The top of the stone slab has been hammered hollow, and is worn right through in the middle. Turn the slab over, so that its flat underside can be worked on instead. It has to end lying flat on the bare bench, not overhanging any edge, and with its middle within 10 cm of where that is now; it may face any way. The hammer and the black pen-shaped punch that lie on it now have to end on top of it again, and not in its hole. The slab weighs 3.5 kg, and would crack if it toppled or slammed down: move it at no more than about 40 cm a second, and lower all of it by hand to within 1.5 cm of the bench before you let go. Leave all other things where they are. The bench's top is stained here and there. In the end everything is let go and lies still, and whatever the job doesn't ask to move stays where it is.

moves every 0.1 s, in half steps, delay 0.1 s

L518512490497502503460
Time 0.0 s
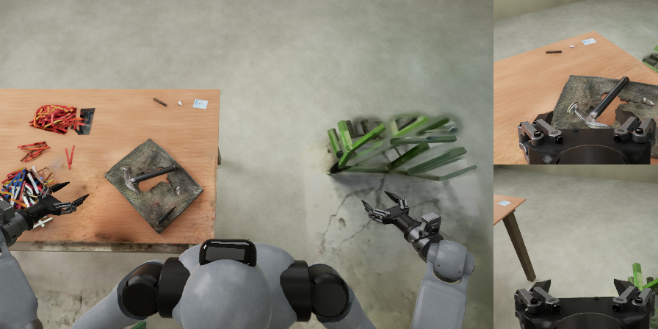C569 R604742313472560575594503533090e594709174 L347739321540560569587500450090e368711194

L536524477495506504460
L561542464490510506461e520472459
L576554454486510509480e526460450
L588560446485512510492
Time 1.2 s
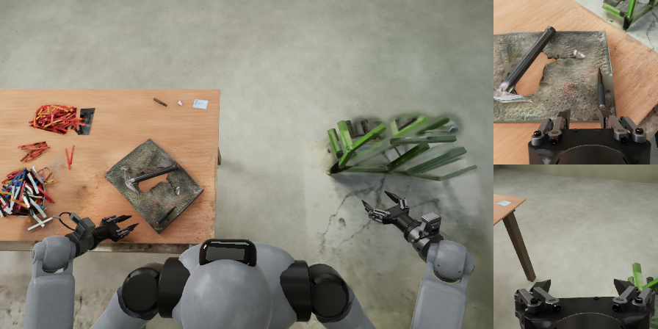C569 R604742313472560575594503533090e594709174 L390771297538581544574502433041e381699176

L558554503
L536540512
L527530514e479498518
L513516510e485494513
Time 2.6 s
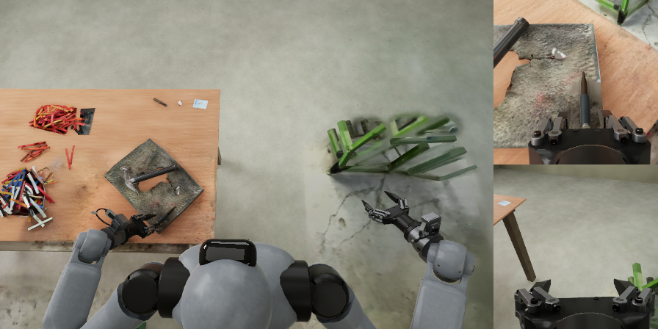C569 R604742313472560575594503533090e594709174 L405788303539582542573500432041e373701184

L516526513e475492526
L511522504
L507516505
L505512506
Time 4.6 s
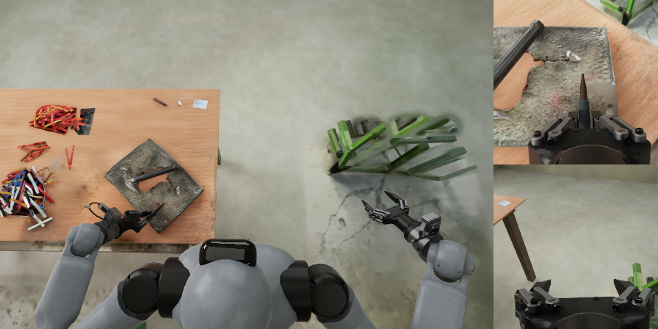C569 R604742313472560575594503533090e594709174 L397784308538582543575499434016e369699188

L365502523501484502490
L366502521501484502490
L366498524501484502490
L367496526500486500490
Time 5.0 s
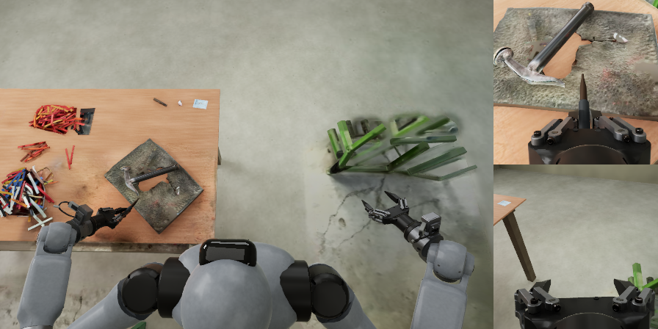C569 R604742313472560575594503533090e594709174 L371784311533582547582500442016e367697192

L367498526500486500490
L367498526501484502490
L369498524501482502490
L369500524501482502490
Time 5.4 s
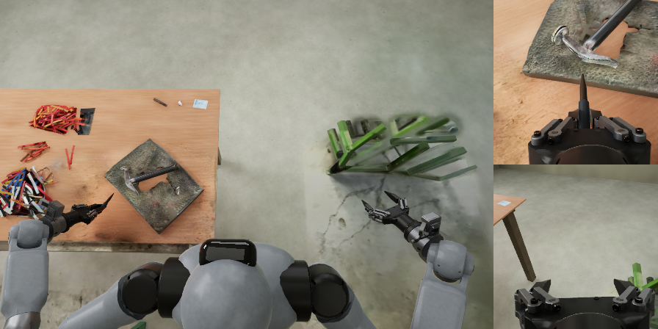C569 R604742313472560575594503533090e594709174 L345784316528582550587500451016e362698200

L389524521500488500490
L411546515500492500490
L447554506
L469552500
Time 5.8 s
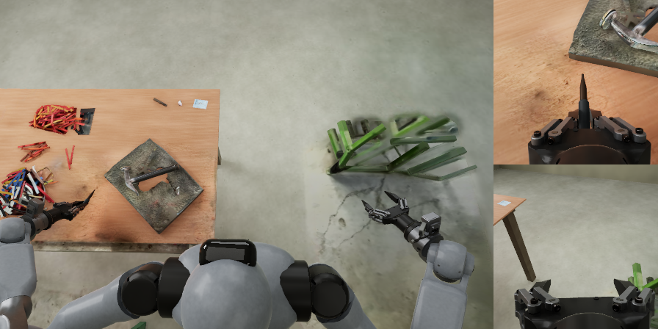C569 R604742313472560575594503533090e594709174 L325789320524582552591501458016e357698210

L487542500
L493532501
L497522503
L498516504
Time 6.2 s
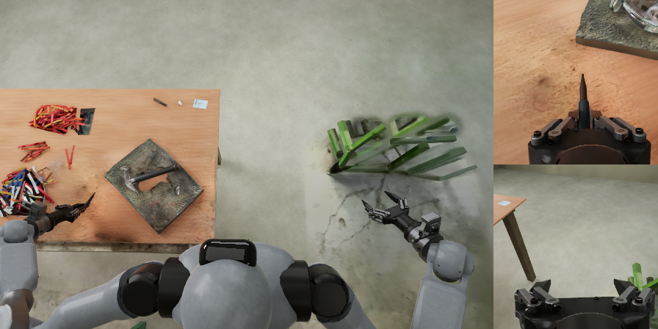C569 R604742313472560575594503533090e594709174 L322797319523582552591500458016e355699214

L498506504
L498500504
L500498506
L501498504
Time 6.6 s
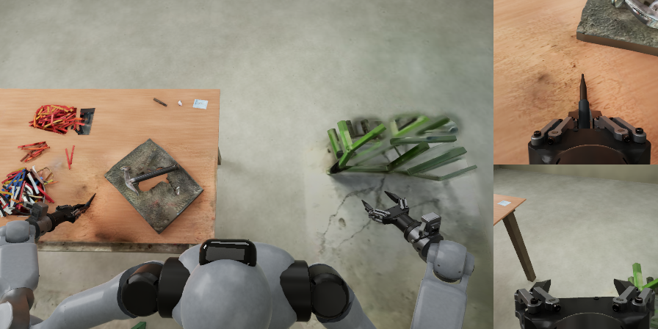C569 R604742313472560575594503533090e594709174 L322799320523582552591500459016e355699215

L501498504
L501498504
L501498504
L501498504
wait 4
L500500500500500500525
L500500500500500500525
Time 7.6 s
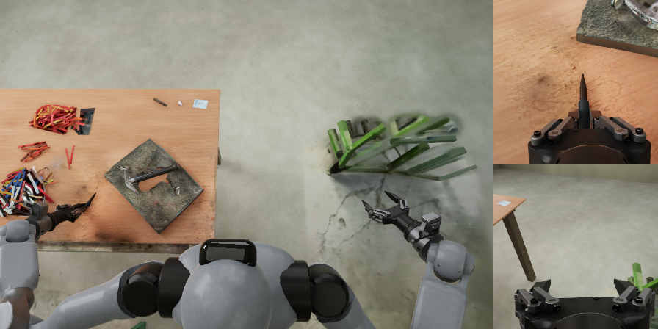C569 R604742313472560575594503533090e594709174 L322799320524582552591500458018e355699215

L500500500500500500520
L500500500500500500505
hold
hold
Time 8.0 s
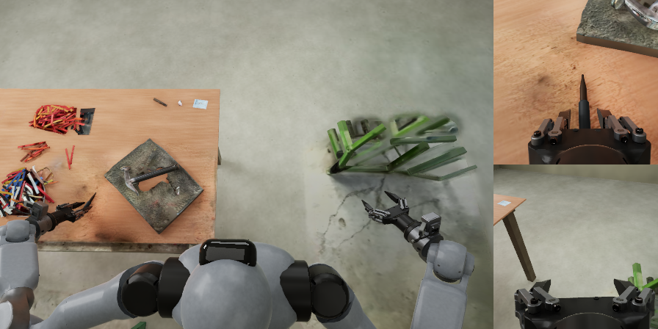C569 R604742313472560575594503533090e594709174 L322799320524582552591500458039e355699215

hold
L499476498
L497452497
L507422499
L518406503
L547420521501516502515
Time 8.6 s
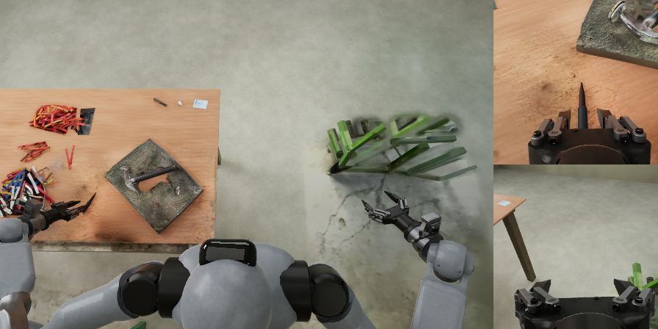C569 R604742313472560575594503533090e594709174 L323788320524582552591500459039e356698212

L566446531501532502515
L587474541500542500510
L598490551500542500500
L608498550497542500500
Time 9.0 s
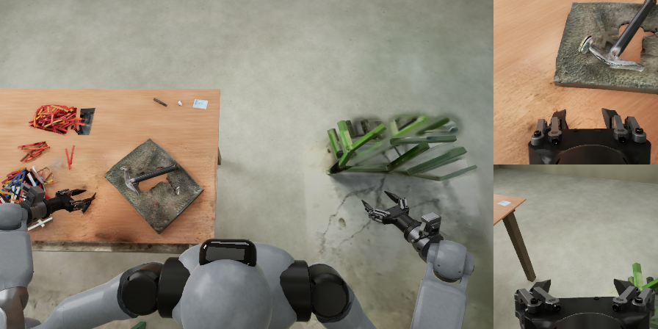C569 R604742313472560575594503533089e594709174 L337778327534582546579501439053e354695216

L608500547497542500500
L607498549500544500500
L607498549500542500500
L597500544498544501500
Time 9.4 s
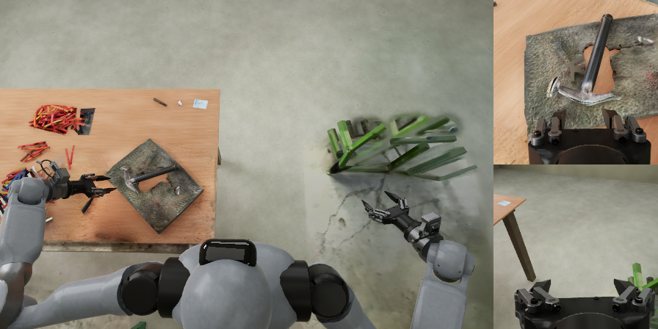C569 R604742313472560575594503533089e594709174 L359777339547582533557501418054e351691230

L588502539497548500500
L564512530497530500500
L547524521498510501500
L525534505
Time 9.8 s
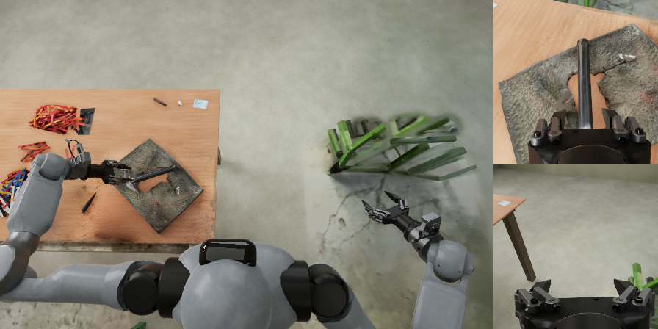C569 R604742313472560575594503533089e594709174 L376777348553582521534501406054e350686247

L514536498
L503526495
L498512494
L497504497
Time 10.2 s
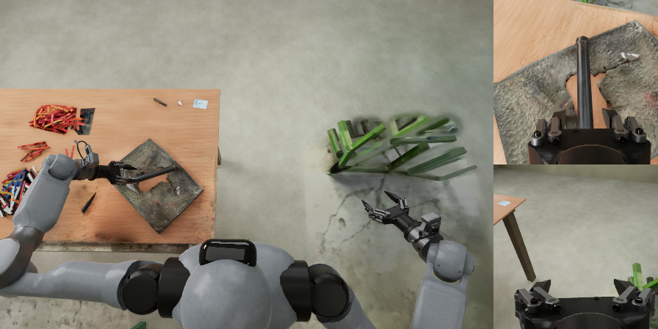C569 R604742313472560575594503533089e594709174 L379782348554582520534501406054e350686250

L500504497
L500504497
L500502497
L499502496
L499504496
L499504496
L499502496
L499502496
L499504496
L499504496
L499502496
L499502496
L499504496
L499504496
L499502496
L499502496
L499504496
L499504496
L499502496
L499502496
L499504496
L499504496
L506516498
L511528501
L517538499
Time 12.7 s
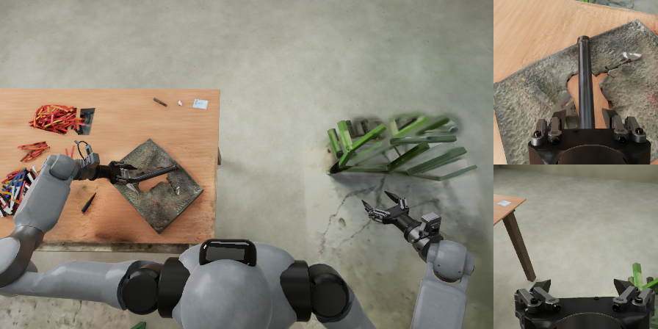C569 R604742313472560575594503533089e594709174 L379784349554582520534501406054e350686251

L518544500
L514538498
L510530497
L507522499
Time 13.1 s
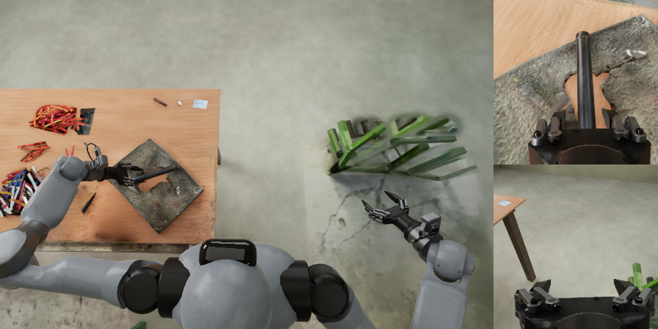C569 R604742313472560575594503533089e594709174 L383790350554582520534501406054e351685255

L507518496
L502510496497500500460
L500506494497500500460
L499504496500500500460
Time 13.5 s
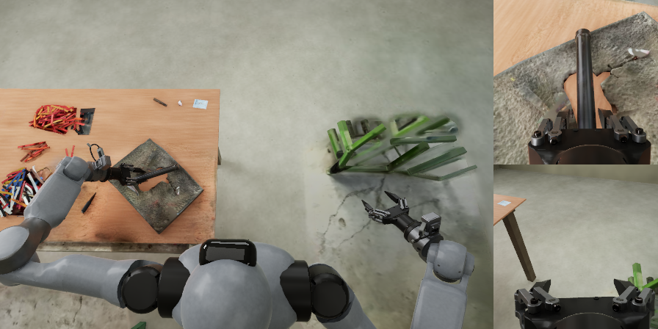C569 R604742313472560575594503533089e594709174 L384793350554582520534500406035e351685257

L499504498500500500474
L497504497498500501474
L497504497498500501474
L497504497
L499504496
L497504497
L497504497
L499504496
L499504496
L497504497
L497504497
R502516506500502494468 L494478500
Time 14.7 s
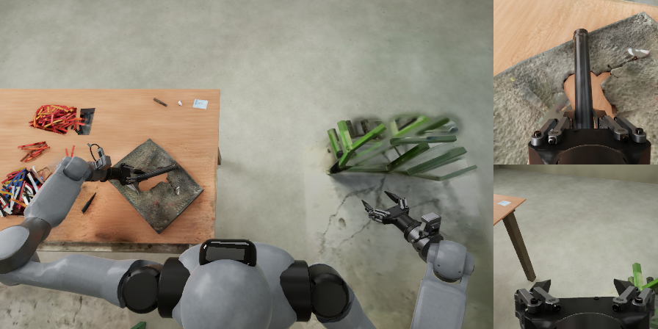C569 R604742313472560575594503533089e594709174 L384793350554582520534500406027e351685257

R503534510501502489468 L493454504
R498558520502504480477e503474495 L477432532504494499490
R498574525502506475494e507468496 L463426558506490498490
R481592527500500472500 L445450568504470499490
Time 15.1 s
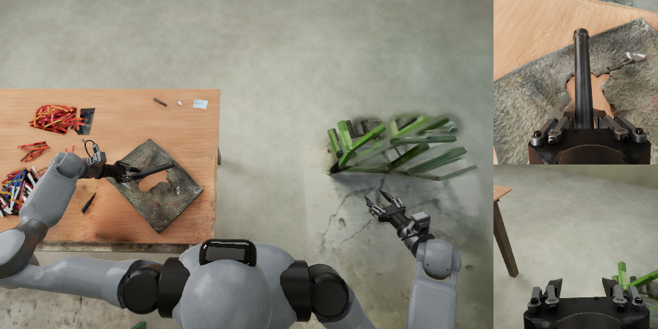C569 R607750317483561577595490529058e595707174 L381785352553583519535499406027e351685255

R479596534503498466500 L439474570503452500490
R463588539507494465500 L430486575502446499490
R451580541507490465500 L420488586503446500490
R438564542510484468500e542498540 L414490591503448500490
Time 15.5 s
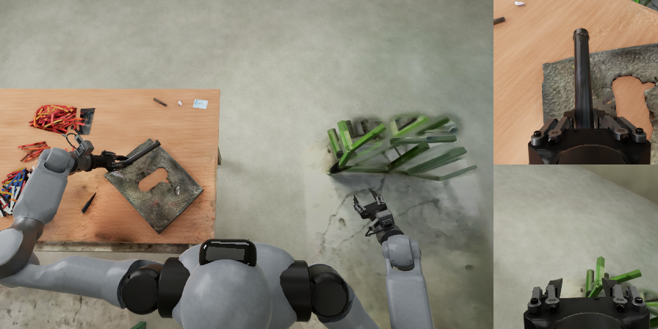C569 R604769324499561580589464529057e598706177 L367781366543583536565499424027e351685257

R433554541514480470500e544500546 L416492589502450499490
R429548537514480470500 L412494591501448502490
R423544533514480473500 L413492589501446502490
R418534533516476476500 L421494583503448500490
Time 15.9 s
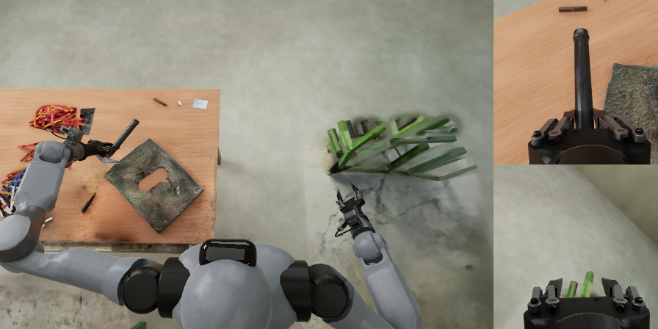C569 R591778333502551586572440534057e607707186 L349781383526583550589500455027e353684265

R418530530518474477500 L425496579503448500490
R436524523513480481500 L436514564501460502490
R449520517510484487500 L450528555501472502490
R463514513509488489500 L463544537500484500490
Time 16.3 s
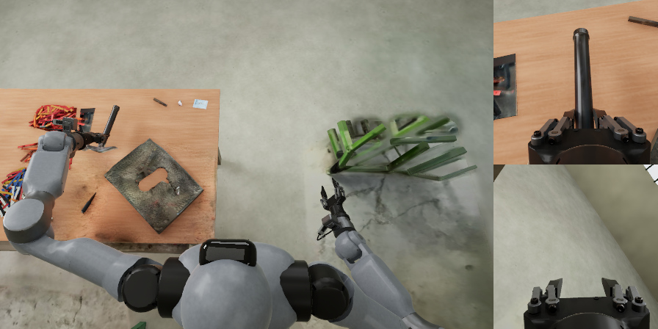C569 R577783339496541591556426536057e614710197 L335784397508583556599500486027e357686276

R474512509506492492500 L473550523
R485506504502496496500 L481542511
R497502503 L486532509
L492520509e514502522
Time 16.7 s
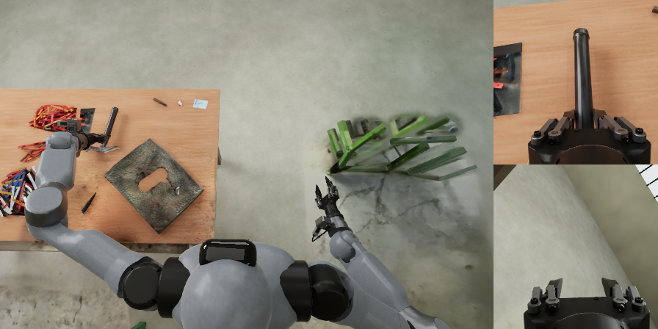C569 R572785341493538592551422536057e615713201 L331794401505583555600500490027e361691285

L496514508e511498519
L493508504
L493508501
L495508497
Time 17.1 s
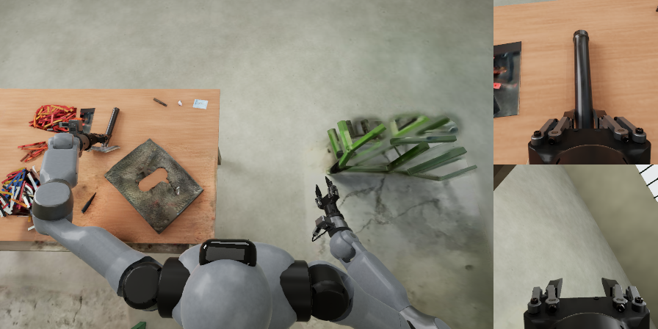C569 R572785341493538592551422536057e615713201 L331796403506582557600500490027e363692288

L496508495
L498508494
L498506494
L498506494
L498506494
L498506494
L498506494
R483500501503494497500 L498506494500500500528
R469502503508490494500 L498506494500500500528
R449504504512484492500 L496480493500500500523
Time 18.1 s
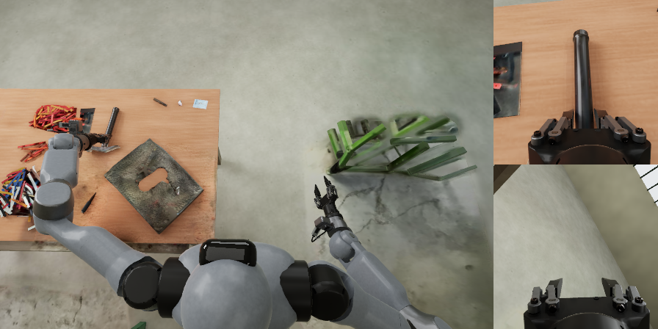C569 R570784341491536593548420536057e616714202 L331797403505582557600500491039e363692288

R431508506515480490500 L499450493500500500507
R420508505517476486500 L504420483500502500533
R410510502520472486500 L514410473500504500533
R409510498519470489500 L516438473496532514522
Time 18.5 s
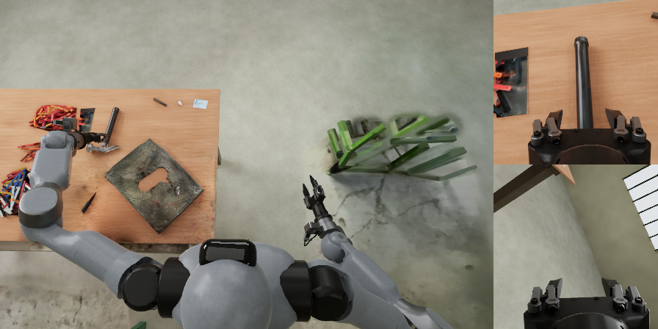C569 R555785342478526594534412533057e615719206 L330786399505583556599501490072e360687283

R413512493518470490500 L520474480492560525506e508468512
R412508488518470490500 L515494477489568530500e516474528
R412508486518470493500 L502498472489566533500
R413508477518468493500 L507500468487564532500
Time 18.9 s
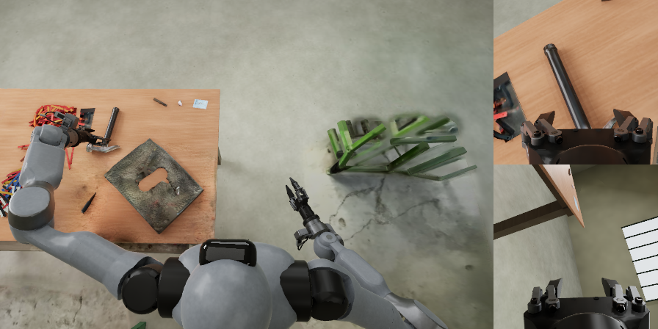C569 R535786340458516589519405526057e613727210 L334781394511587547585517449085e359680282

R414512473518468493500 L513502466487566532500
R418512468516468494500 L516502466489566530500
R419512463515466496500 L517506462489566530500
R424512457514464498500 L519506463488566529500
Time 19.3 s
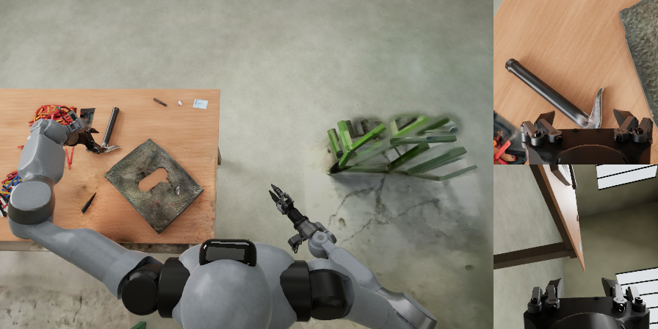C569 R516788333437507577509402517057e611734214 L335781387509593534544527415085e361676284

R426512453513466500500 L522504463486568530500
R432518447513466497500 L520504465487568532500
R432516442513464497500 L523504465489566530500
R441518440509464498500 L520508465488566529500
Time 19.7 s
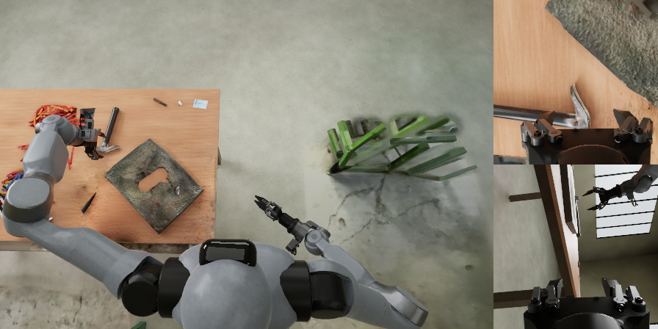C569 R501791322418502558503400508057e609738219 L339782380500597523491523403085e362670284

R444516437506464500500 L521508469488568529500e498486491
R447518435506464500500e488524523 L516508476489568530500e499490493
R448518432506462500500 L519510482489566527500
R461514444504470502500 L518532475491542518500
